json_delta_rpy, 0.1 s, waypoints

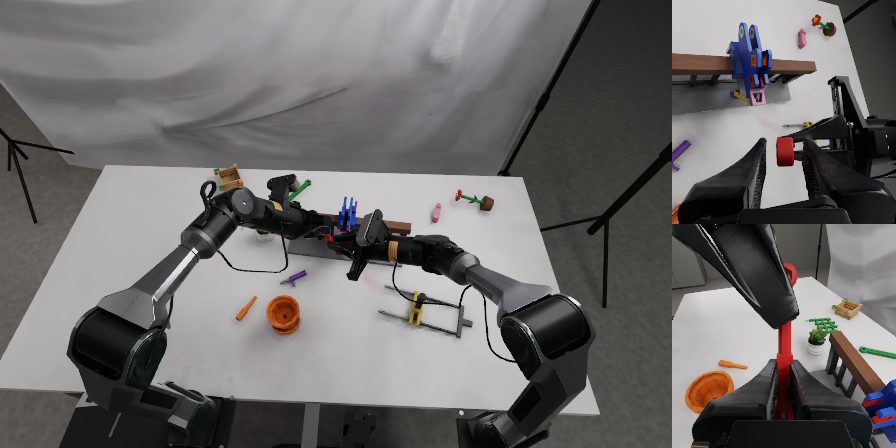R 337 41 214, 26 91 -33, 96 -28 -3, 11. L 342 74 258, 33 -61 -72, -25 -79 55, 29. Camera -98 10 910, 57 4 -82, 6 -100 0

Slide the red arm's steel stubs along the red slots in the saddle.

{"right": {"position": {"x": 0.1, "y": -0.1, "z": -0.5}, "rotation": {"roll": -0.1, "pitch": -0.4, "yaw": -0.2}, "grip": 0.00}, "left": {"position": {"x": 3.4, "y": -7.4, "z": -8.1}, "rotation": {"roll": 0.2, "pitch": 1.2, "yaw": 0.1}, "grip": 0.28}}
